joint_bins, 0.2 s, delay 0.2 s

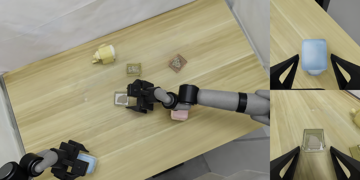R joints -14 37 -56 -115 19 30 -9, 383 76 26, 35 71 -61, 90 -43 1, 73. L joints 4 101 -18 -111 3 -49 -64, 228 320 58, -35 -42 -83, -76 65 0, 79. Camera 197 131 945, 22 -9 -97, -39 -92 0

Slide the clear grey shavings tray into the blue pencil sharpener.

128 128 128 128 128 128 128 208 128 128 128 128 128 128 128 227
